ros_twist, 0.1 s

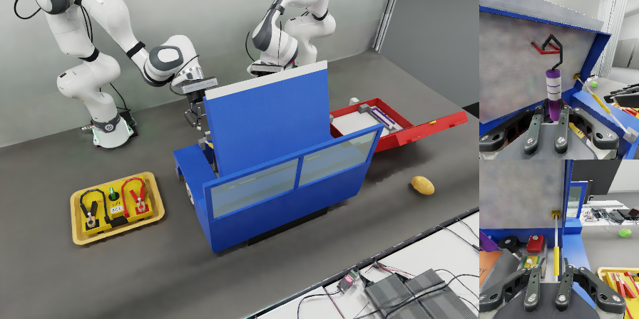R 475 -190 306, 75 0 -66, 0 -100 0, 42. L 516 3 341, 83 -52 -23, -53 -85 -1, 28. Camera 1335 -459 1077, -64 29 -71, 41 91 0

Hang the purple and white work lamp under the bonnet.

right_twist: {linear: {x: 0.000, y: 0.000, z: 0.000}, angular: {x: 0.00, y: 0.00, z: 0.00}}
right_gripper: {position: 0.042}
left_twist: {linear: {x: -0.006, y: 0.001, z: -0.019}, angular: {x: 0.02, y: 0.03, z: -0.02}}
left_gripper: {position: 0.000}
